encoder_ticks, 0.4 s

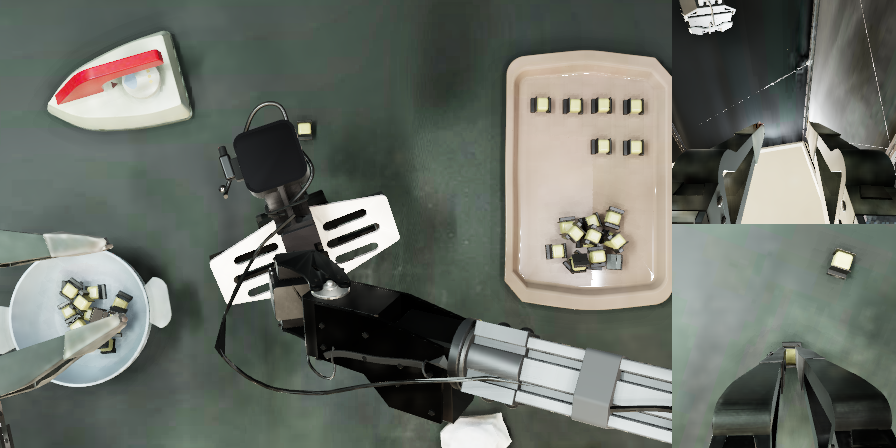R joints -14 38 -9 -32 48 74, 218 41 18, 44 16 -89, 34 -94 0, 12. L joints 36 -29 58 30 -53 -26, 148 130 368, 19 -93 33, 98 20 0, 42. Camera 145 7 861, 7 0 -100, -1 -100 0
1888,2486,1945,1681,2597,2895,12,2457,1722,2712,2394,1443,1758,42

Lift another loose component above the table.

1847,2370,1901,1859,2778,2738,0,2457,1722,2712,2394,1443,1758,43
